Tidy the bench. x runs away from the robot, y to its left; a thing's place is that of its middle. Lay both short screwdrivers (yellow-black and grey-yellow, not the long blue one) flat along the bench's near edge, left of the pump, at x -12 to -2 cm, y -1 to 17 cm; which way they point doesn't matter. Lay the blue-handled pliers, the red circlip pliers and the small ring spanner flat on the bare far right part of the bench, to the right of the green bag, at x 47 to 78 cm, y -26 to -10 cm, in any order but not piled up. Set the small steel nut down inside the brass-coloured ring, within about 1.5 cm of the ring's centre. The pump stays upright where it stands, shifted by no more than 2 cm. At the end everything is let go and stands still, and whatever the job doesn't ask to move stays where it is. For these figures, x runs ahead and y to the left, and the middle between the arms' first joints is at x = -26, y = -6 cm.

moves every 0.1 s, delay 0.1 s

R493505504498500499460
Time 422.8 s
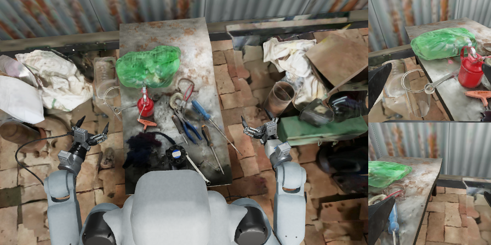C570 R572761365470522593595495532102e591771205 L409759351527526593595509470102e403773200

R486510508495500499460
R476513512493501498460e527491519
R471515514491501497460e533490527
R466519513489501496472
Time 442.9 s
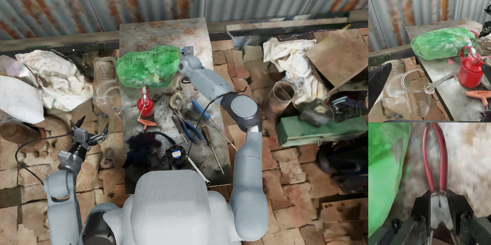C570 R510821447500585553600498503020e558721337 L409759351527526593595509470102e403773200

R495502492
R496499495
R497496496
R498490498
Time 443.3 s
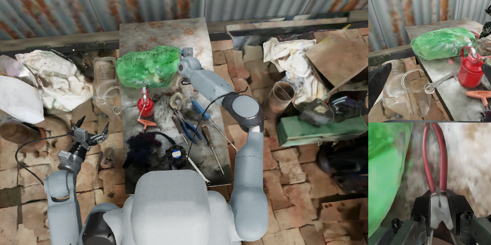C570 R509821445500585552600498504020e559721336 L409759351527526593595509470102e403773200

R498485500e501488501
R499487503
R500491505
R499496503
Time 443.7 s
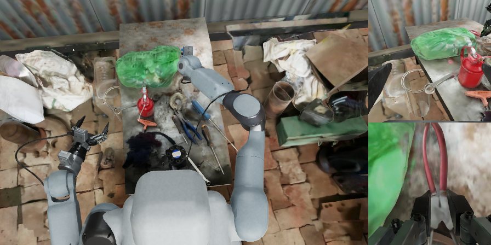C570 R509819444499586551600498504020e560718337 L409759351527526593595509470102e403773200

R499496502
R499496502
R499496502
R499496502
R500497502
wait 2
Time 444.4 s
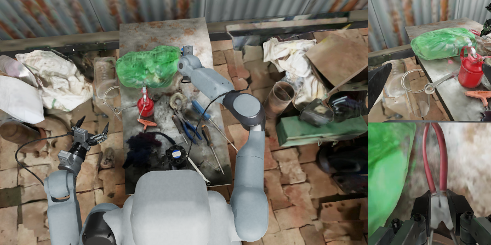C570 R508818444499586552600498504020e559718337 L409759351527526593595509470102e403773200

hold
R501499508
R503500515
R504501513
R506506509
R504509507
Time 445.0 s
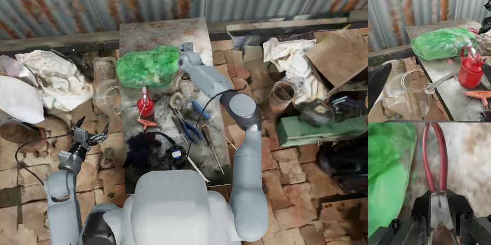C570 R509817449499585552600499504020e556719337 L409759351527526593595509470102e403773200

R503509506
R503506503
R503506501
R501508500
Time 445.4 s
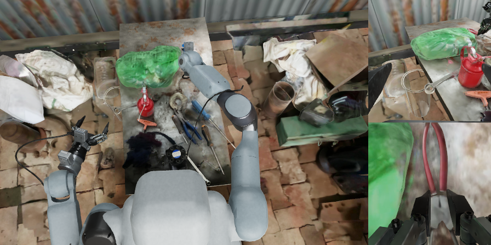C570 R509820451499585552600499504020e553721337 L409759351527526593595509470102e403773200

R500510499
R501509499
R501507500
R501506499
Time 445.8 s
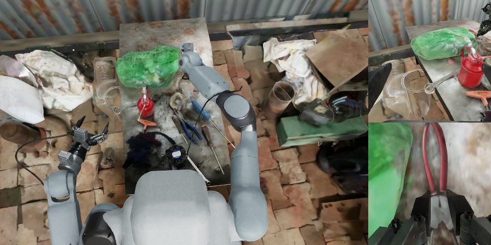C570 R509822451499585552600499504020e552722337 L409759351527526593595509470102e403773200

R501505498
R501504498
R501504498
R501504498
R501504498
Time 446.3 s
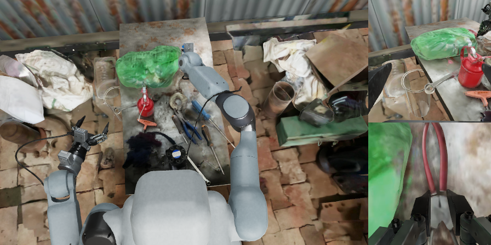C570 R509822451499585552600499504020e552722337 L409759351527526593595509470102e403773200

R501503498
R501502498
hold
hold
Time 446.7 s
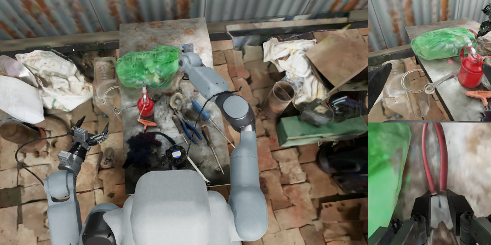C570 R509823451499585552600499504020e552723337 L409759351527526593595509470102e403773200

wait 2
R500500500500500500515
R500499500500500500515
R500499500500500500513
R500498501
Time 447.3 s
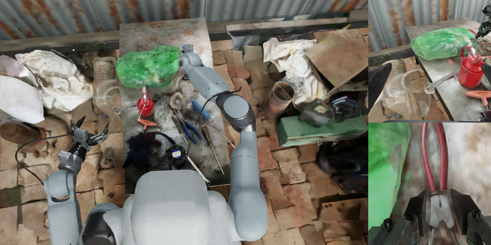C570 R510823450499586552600498504032e552722337 L409759351527526593595509470102e403773200

R500489500
R501481499
R502467487
R504460475501498500500
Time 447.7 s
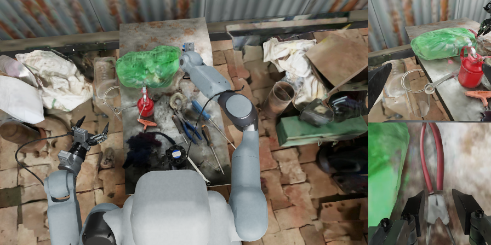C570 R511819449500586552600498503034e556719337 L409759351527526593595509470102e403773200

R502468468501496500500
R498481465500495501500
R499493461499495501500
R503495463500496501500
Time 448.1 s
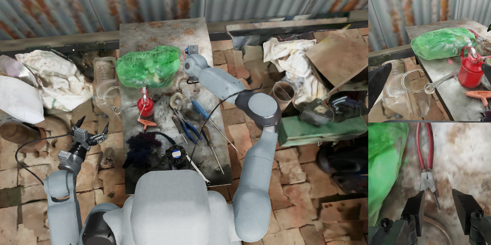C570 R515809438499585552600497507034e572711334 L409759351527526593595509470102e403773200

R503498463501496501500
R503500462500496500500
R504501462500496500500
R504500463500496500500
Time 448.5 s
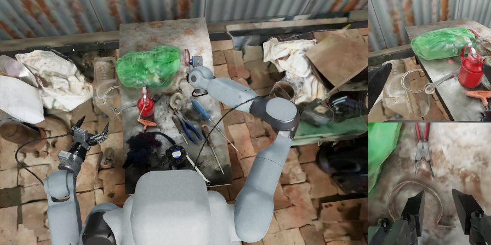C570 R517808423496585552599498511034e585708329 L409759351527526593595509470102e403773200

R506501463500496500500
R505500463500496500500
R505500463500496500500
R505500463501496500500
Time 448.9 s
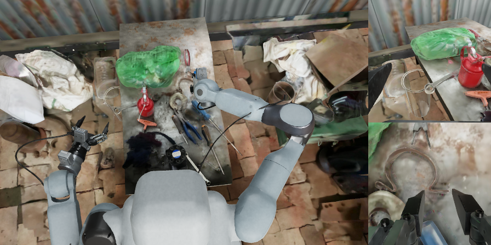C570 R520809409494585552599498515034e595707323 L409759351527526593595509470102e403773200

R506501463501496500500
R505502462500496500500
R505501463500496500500e523508481
R505500463500496500500e523510480
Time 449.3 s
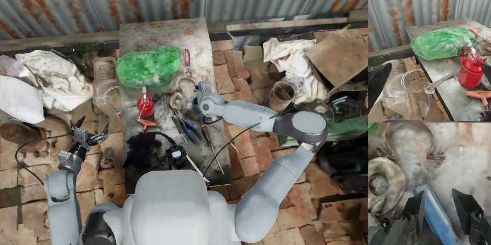C570 R524809395492585552598497520034e604707316 L409759351527526593595509470102e403773200

R505501462499496501500
R504500463500496501500
R505501463500496500500
R505502462500496500500
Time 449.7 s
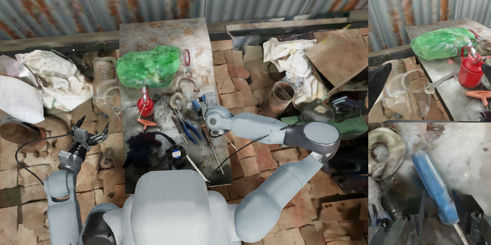C570 R527810379489585551597498525034e613710307 L409759351527526593595509470102e403773200

R506502463500497500500e518509477
R506502463499497500500e517510476
R501501476
R500499481
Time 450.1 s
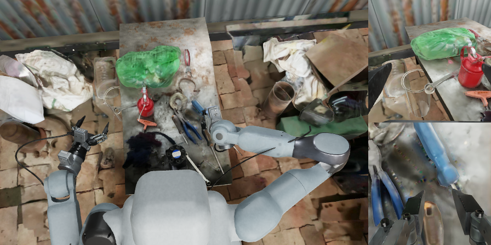C570 R529811367487586550596498528034e619711300 L409759351527526593595509470102e403773200

R503499481
R503501478500498501500
R501501485
R501500488
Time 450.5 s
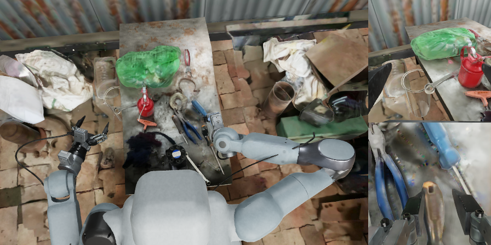C570 R531811360486585550596498529034e622712295 L409759351527526593595509470102e403773200

R501500489
R502501489
R501501491
R500500493
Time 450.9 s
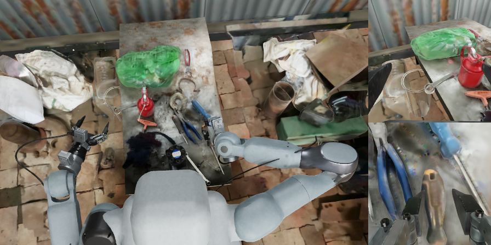C570 R531811356486585550595498530034e623712292 L409759351527526593595509470102e403773200

R500500494500499500500
R501500493
R501500492
R500500495
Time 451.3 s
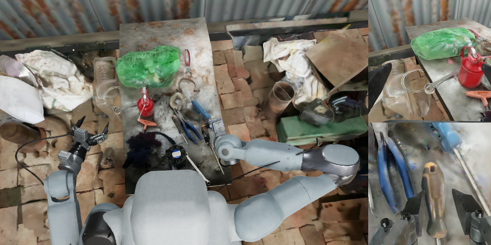C570 R532811353486586550595498531034e624712291 L409759351527526593595509470102e403773200

Re501505498
Re501505498
hold
R499499502
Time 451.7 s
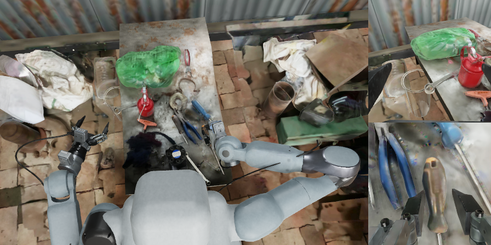C570 R532811352485586549595499531034e625713290 L409759351527526593595509470102e403773200

R500499501
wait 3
R499508500500498500513
R499515499500497500513
R501515497499498499509
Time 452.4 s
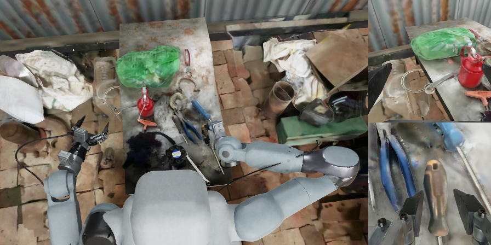C570 R531812352484585550595498533041e624714290 L409759351527526593595509470102e403773200

R501513498
R500512500
R501513500
R500511500
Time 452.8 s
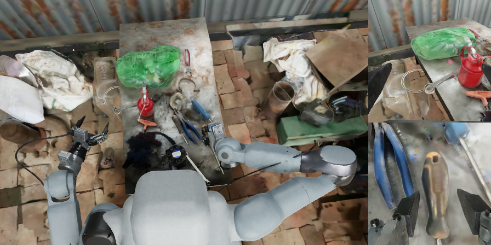C570 R531817352484585550594498534047e624715291 L409759351527526593595509470102e403773200

R500510500
R500509499
R500509499
R500509499
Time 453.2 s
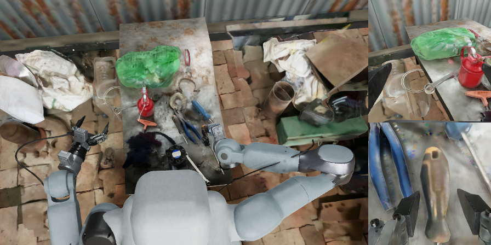C570 R531820352484585550594498534047e623717291 L409759351527526593595509470102e403773200

R500507500e500506499
R500504500e501505498
hold
R502501501
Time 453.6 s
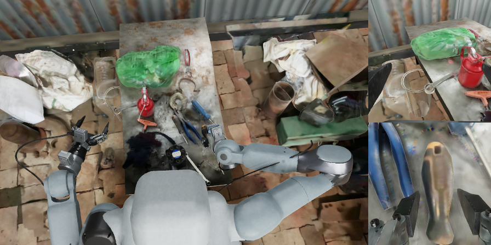C570 R531822351484586549594498534047e623718292 L409759351527526593595509470102e403773200

R502501501
hold
hold
hold
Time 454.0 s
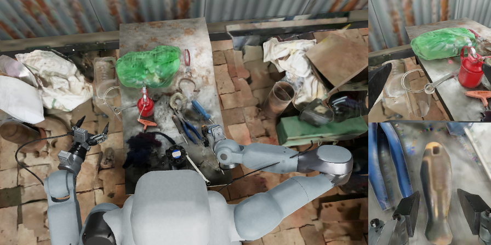C570 R531822352484586549594498534047e623718291 L409759351527526593595509470102e403773200

hold
R500500500500500500460
R500500500500500500460
R500500500500500500464
R500500500500500500473
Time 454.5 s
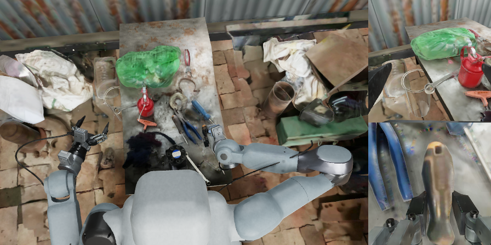C570 R531822352484586549594498534028e623718291 L409759351527526593595509470102e403773200

R500500500500500500473
R500500500500500500473
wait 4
R499494500
R498488499
R493471498501498501490
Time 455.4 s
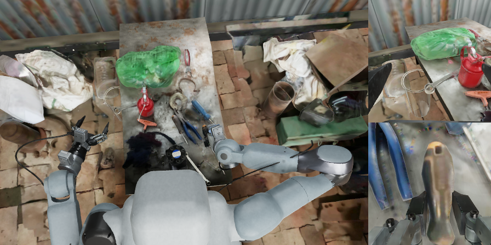C570 R532821351485586549594498534028e623718291 L409759351527526593595509470102e403773200

R488459497501496501490
R481450495501492501490
R476448492501489501490
R471450489502488501490e499490502
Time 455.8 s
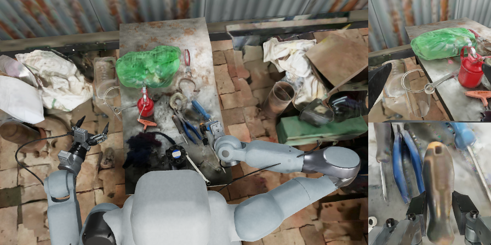C570 R527807349481586547591498541028e624713290 L409759351527526593595509470102e403773200

R467453487502487501490e496490508
R461457483501485502490
R460460483501484502490
R463468484501486501490
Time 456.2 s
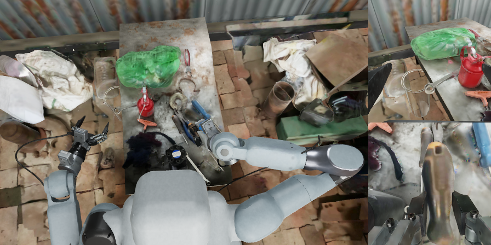C570 R513789343471586542582500557028e622708293 L409759351527526593595509470102e403773200

R468474486502488501490
R471479486501489500490
R470482483500488500490e483476519
R469484484501488501490e482474519
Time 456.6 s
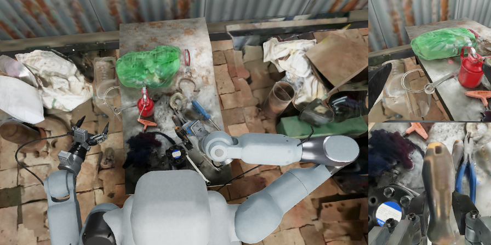C570 R500780337463585537571500570028e617703301 L409759351527526593595509470102e403773200

R472487483501489500490
R471492480500489500490
R470494479500489501490
R471498477499489501490e477482519
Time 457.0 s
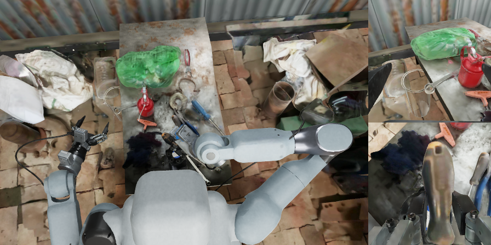C570 R488776330458585531559500580028e609695309 L409759351527526593595509470102e403773200

R472502476499489500490e474480518
R475507477500489499490
R476511476500489500490
R478515474499489500490
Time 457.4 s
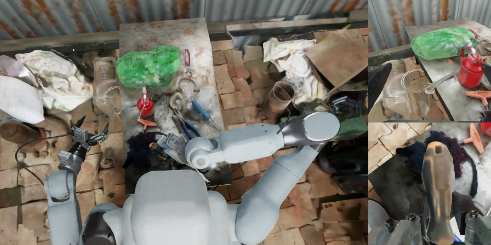C570 R476777320453585524546501589028e599690317 L409759351527526593595509470102e403773200

R479518473499489500490e472491517
R480520473499490500490e470488516
R484522476500490499490
R484524477499490499490
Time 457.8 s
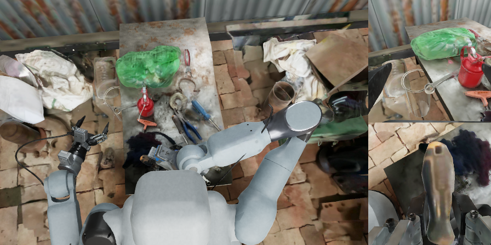C570 R467784310450585516532501595028e588689324 L409759351527526593595509470102e403773200

R483525477498491500490e469502515
R483527479499491500490e466499514
R486528481500491499490
R486530483499492499490
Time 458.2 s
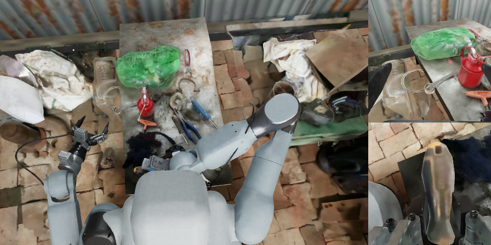C570 R460793301448585508519502598028e576692330 L409759351527526593595509470102e403773200

R485531483499492500490
R486532486499493500490e472517510
R487533487498493499490e473517509
R493521494499496499490
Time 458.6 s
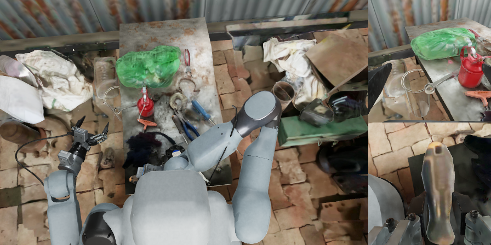C570 R453805295447585502507503600028e565699335 L409759351527526593595509470102e403773200

R495519496500498499490
R494520495500497500490
R494522494499497500490
R496514497
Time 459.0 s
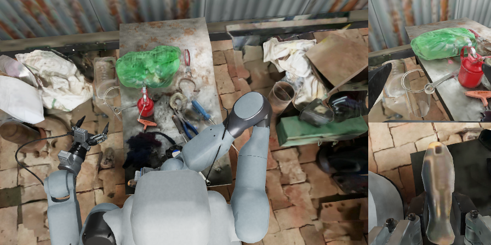C570 R451813293448585499503503600028e560704337 L409759351527526593595509470102e403773200

R496511497
R496510498
R497511498e498516501
R498509499e500516500
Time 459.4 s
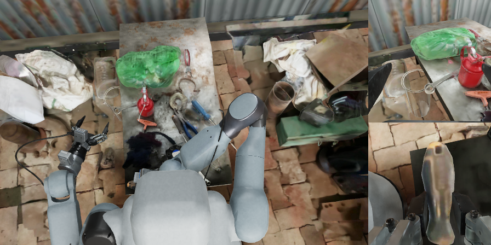C570 R449818292448585498502503600028e557708337 L409759351527526593595509470102e403773200

R498507498
R497506500
R497507499
R498508498
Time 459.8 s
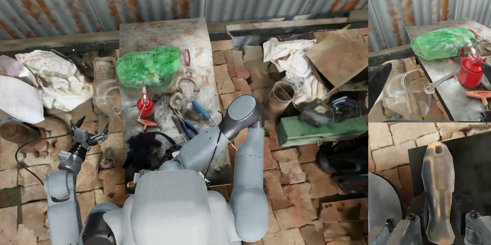C570 R448821291448585498502503600028e557712337 L409759351527526593595509470102e403773200

R499505499
Re501506500
Re501505500
hold
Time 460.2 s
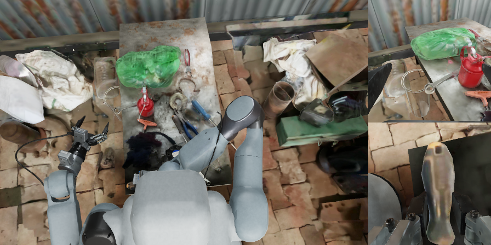C570 R448822291447585498502503600028e556714337 L409759351527526593595509470102e403773200

hold
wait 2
R501501500500500499514
R501501500500500499512
R501501500500500500510
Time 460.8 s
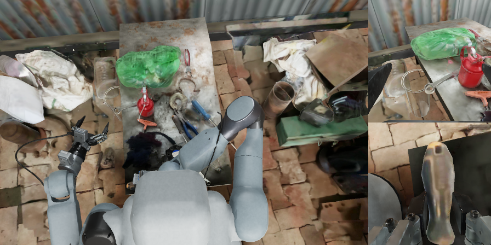C570 R448822291448585498502503600032e557714337 L409759351527526593595509470102e403773200

R499498499
R500483502500500500500
R501469505
R507455509501504495500
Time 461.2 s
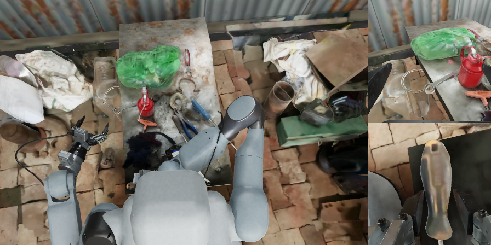C570 R449819292449586498502504600038e557711337 L409759351527526593595509470102e403773200

R517450508500508491500
R524450507501510490500
R534457507501511488500
R534468504501510490500
